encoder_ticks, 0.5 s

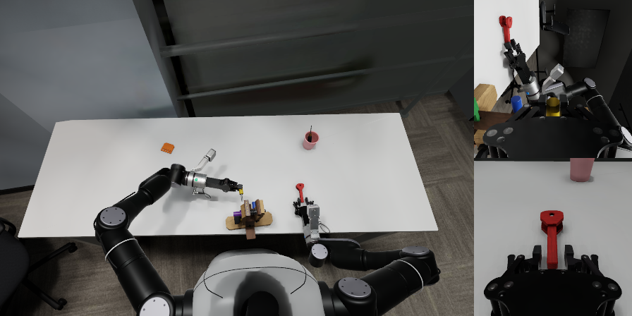R joints 37 62 -105 -111 53 -34 -63, 377 -250 17, 94 1 -34, 0 -100 0, 27. L joints -83 38 122 -70 -131 53 -56, 399 25 173, -20 -98 -9, 3 -10 100, 15. Camera 59 29 1159, 43 0 -90, -5 -100 -2
2472,2750,849,784,2647,1657,1329,27,1102,2481,3436,1247,560,2651,1410,15

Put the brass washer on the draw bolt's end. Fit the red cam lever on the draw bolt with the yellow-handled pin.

2473,2749,851,783,2648,1660,1329,0,1102,2481,3436,1247,560,2651,1410,0
